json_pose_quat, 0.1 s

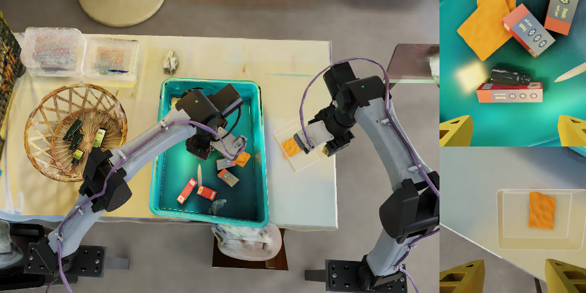R 325 -252 154, -13 18 -97, 85 53 -1, 43. L 329 34 97, 3 -7 -100, -90 44 -6, 62. Camera -7 -13 1116, 30 2 -95, 6 -100 0
{"right": {"position": [0.325, -0.252, 0.154], "rotation": [0.102, -0.481, -0.870, -0.049], "gripper": 0.043}, "left": {"position": [0.329, 0.034, 0.097], "rotation": [0.004, 0.528, -0.848, 0.037], "gripper": 0.062}}

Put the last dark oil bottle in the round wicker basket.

{"right": {"rotation": [0.102, -0.480, -0.870, -0.048], "gripper": 0.042}, "left": {"position": [0.335, 0.023, 0.074], "rotation": [-0.009, 0.531, -0.846, 0.041]}}
